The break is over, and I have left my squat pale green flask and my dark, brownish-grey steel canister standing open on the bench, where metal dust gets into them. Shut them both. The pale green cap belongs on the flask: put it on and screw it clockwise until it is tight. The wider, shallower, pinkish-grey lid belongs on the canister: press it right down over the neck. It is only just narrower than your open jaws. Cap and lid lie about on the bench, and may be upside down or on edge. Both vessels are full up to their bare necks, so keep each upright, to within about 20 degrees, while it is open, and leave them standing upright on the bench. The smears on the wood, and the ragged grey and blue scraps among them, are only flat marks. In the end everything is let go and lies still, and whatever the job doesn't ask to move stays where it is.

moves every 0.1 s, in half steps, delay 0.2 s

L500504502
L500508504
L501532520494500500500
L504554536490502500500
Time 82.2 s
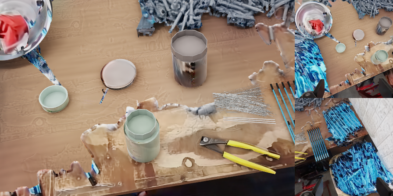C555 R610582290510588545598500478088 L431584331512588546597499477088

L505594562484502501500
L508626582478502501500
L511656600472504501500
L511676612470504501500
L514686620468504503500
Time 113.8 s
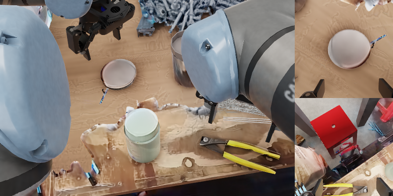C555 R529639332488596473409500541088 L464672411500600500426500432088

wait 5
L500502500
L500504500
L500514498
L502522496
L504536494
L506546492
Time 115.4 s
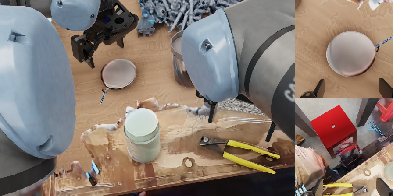C555 R529639332488596473409500541088 L465680410500600500426500433088

L515538483
L513534483
L513532483
L509524488
L508516490
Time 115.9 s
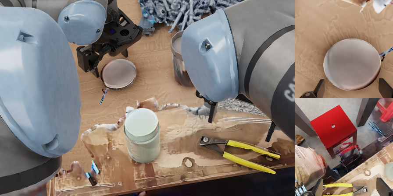C555 R529639332488596473409500541088 L467686407500600500426500433088

L506510494500500500460
L504508496500500500460
L502504498500500500460
hold
L500504498500500500460
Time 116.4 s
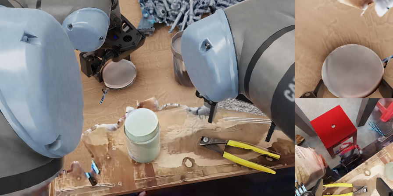C555 R529639332488596473409500541088 L468688406500600500426500433084

L500504498498500500460
L500502498498500500460
hold
hold
hold
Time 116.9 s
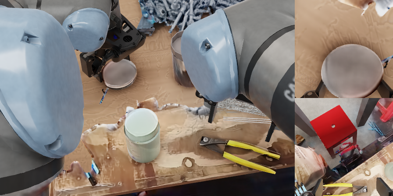C555 R529639332488596473409500541088 L468688406500600500426500433084

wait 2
L500500498
L500498498
L502480498500498500490
L504462498
L514422499500492500490
L524384501502488500490
L540350502502478500490
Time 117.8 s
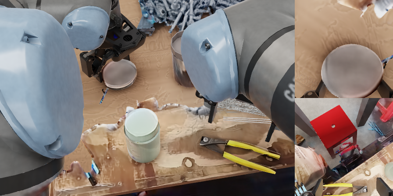C555 R529639332488596473409500541088 L469686406500600499427499432084

L556326501502472500490
L578322500500460500490
L596324500500452500490
L616358499500442500490
L630392498502434500490
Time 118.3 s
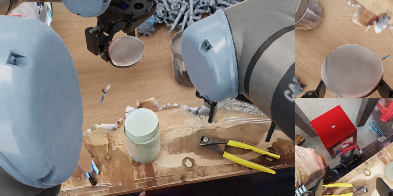C555 R529639332488596473409500541088 L477663406500600499437499422084

L622438498502438500490
L610476499502444500490
L580500498500460500490
L554510498500472500490
L530508499500484500490
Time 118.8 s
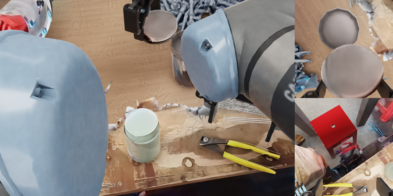C555 R529639332488596473409500541088 L494651406500600500464500407084

L516506499500492500490
L508502500
L504500502
hold
hold
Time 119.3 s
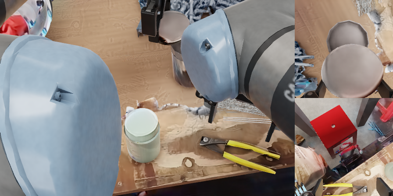C555 R529639332488596473409500541088 L498652406500600500470500405084

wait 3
L502502498
L504502498
L516506495
L528510493
L546516490
L557520487
L555524487
L548526490
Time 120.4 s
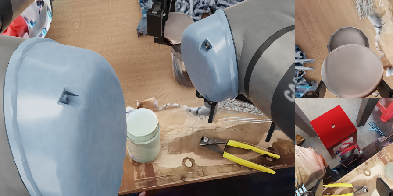C555 R529639332488596473409500541088 L502654405500600500470500405084

L534528492
L520528495
L512530497
L506532498
L502532498
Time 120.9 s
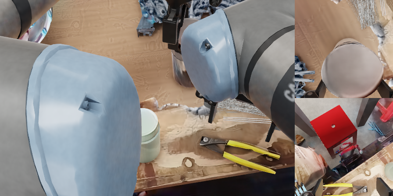C555 R529639332488596473409500541088 L508657404500600500470500405084

L500530498
L500524498
L500516498
L500510498
L500506498
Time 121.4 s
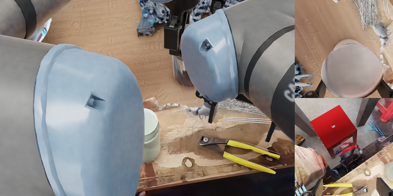C555 R529639332488596473409500541088 L508661404500600500470500405084

L500504498
hold
hold
hold
hold
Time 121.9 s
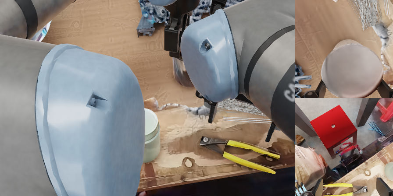C555 R529639332488596473409500541088 L508663404500600500470500405084

hold
hold
L500500500
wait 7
L500510502
L500512502
L500512502
L500512500
L498510500
L498510498
L498510498
L498508498
L500506502
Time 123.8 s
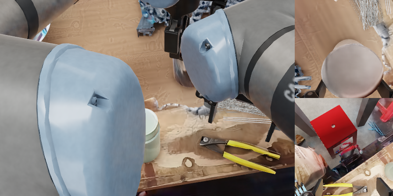C555 R529639332488596473409500541088 L508664404500600500470500405084

L500506502
L500506502
L500508500
L500508500
L498508500
L498510498
L498510498
L498508498
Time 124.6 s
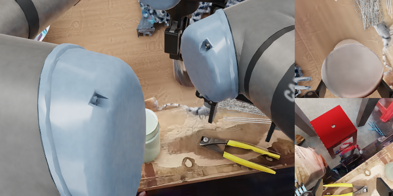C555 R529639332488596473409500541088 L508664404500600501470501405084

L498506498
L498502498500500502514
L498498498500500502505
L496494498500500502505
L494488500500500500505
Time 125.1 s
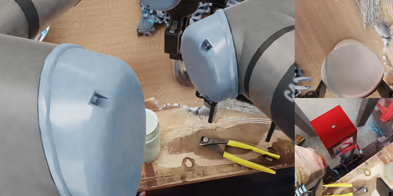C555 R529639332488596473409500541088 L508664404500600501470501405083

L484468503500500500505
L476448507
L470422509
L468406511
L474418509
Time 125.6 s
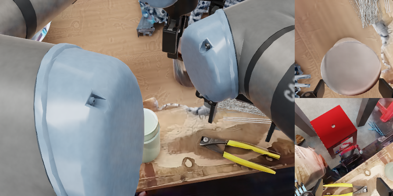C555 R529639332488596473409500541088 L507661404499600500470500405088

L480434507
L486456505
L492472504
L494482504
L496488502
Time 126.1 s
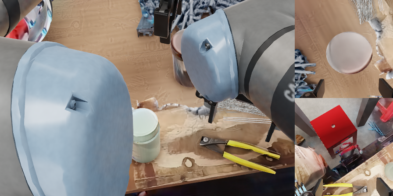C555 R529639332488596473409500541088 L504652405499600501470500405088

L498490502
L498492502
L498492502
L498494502
hold
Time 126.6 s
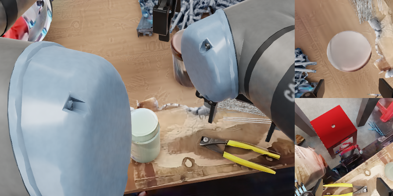C555 R529639332488596473409500541088 L503651405499600501470501405088

hold
hold
hold
hold
hold
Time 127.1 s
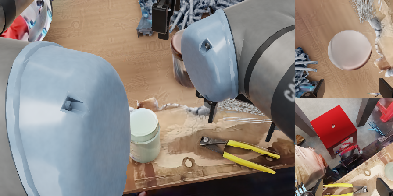C555 R529639332488596473409500541088 L503650405500600501470501405088

hold
hold
hold
hold
hold
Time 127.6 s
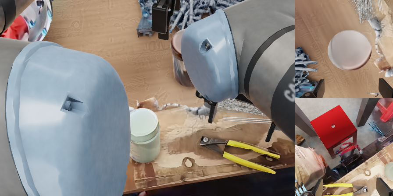C555 R529639332488596473409500541088 L503650405500600501470501405088

hold
hold
hold
hold
hold
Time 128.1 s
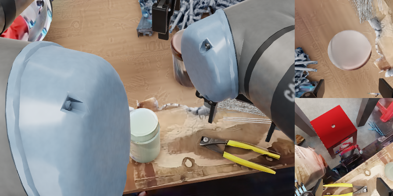C555 R529639332488596473409500541088 L503650405500600501470501405088

done
